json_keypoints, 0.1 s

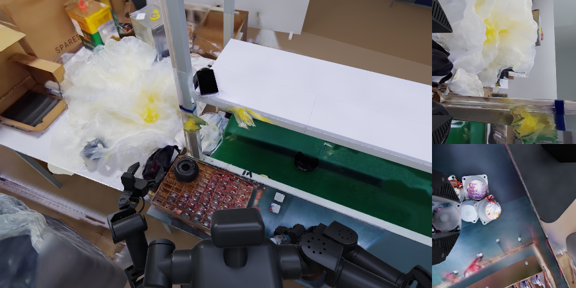R 162 -233 70, 22 34 -91, 77 52 37, 44. L 485 337 250, 93 -26 -26, -28 -96 -3, 108. Camera -156 47 1299, 57 -1 -82, -5 -100 -2
{"right": {"points": [136.0, -274.2, 179.7, 137.2, -249.8, 57.9, 186.5, -216.6, 81.9]}, "left": {"points": [373.5, 368.2, 281.2, 467.5, 275.6, 248.4, 502.8, 398.3, 252.0]}}

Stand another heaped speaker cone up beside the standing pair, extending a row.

{"right": {"points": [154.8, -290.9, 203.2, 158.2, -252.9, 86.4, 203.9, -234.1, 105.9]}}
